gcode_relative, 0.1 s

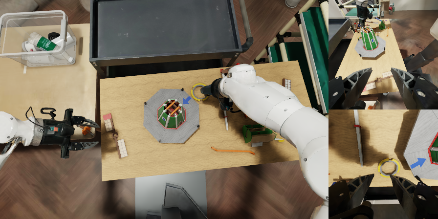R 575 -192 96, 26 8 -96, -9 99 6, 39. L 388 252 224, -2 -70 -71, -100 2 0, 45. Camera 308 22 861, 24 -1 -97, -4 -100 0

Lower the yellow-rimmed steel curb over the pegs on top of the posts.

T1 G91 G1 X1.0 Y-1.1 Z-5.3 A-0.7 B0.6 C0.9 S40.0
T2 G91 G1 X0.0 Y0.0 Z0.0 A0.0 B0.0 C0.0 S44.9
